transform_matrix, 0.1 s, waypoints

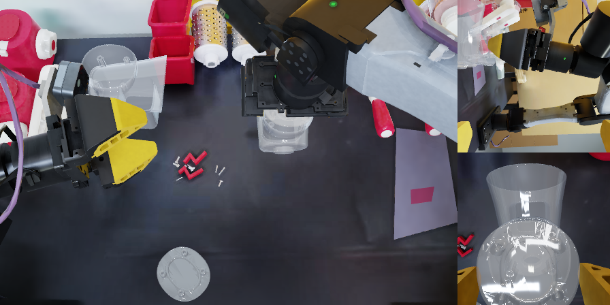R 283 -71 165, 27 0 -96, 1 -100 1, 70. L 205 103 229, 29 -96 -1, -7 -3 100, 92. Camera -14 4 726, 37 0 -93, 1 -100 0
right matrix: 0.963 0.015 0.269 0.283 0.016 -1.000 -0.004 -0.071 0.269 0.008 -0.963 0.165; gripper: 0.070
left matrix: 0.953 -0.067 0.295 0.205 0.293 -0.031 -0.956 0.103 0.073 0.997 -0.010 0.229; gripper: 0.092

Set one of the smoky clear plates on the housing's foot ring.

right matrix: 0.965 0.014 0.264 0.284 0.016 -1.000 -0.006 -0.071 0.264 0.010 -0.965 0.157; gripper: 0.058
left matrix: 0.955 -0.067 0.290 0.205 0.288 -0.035 -0.957 0.103 0.074 0.997 -0.014 0.229; gripper: 0.093
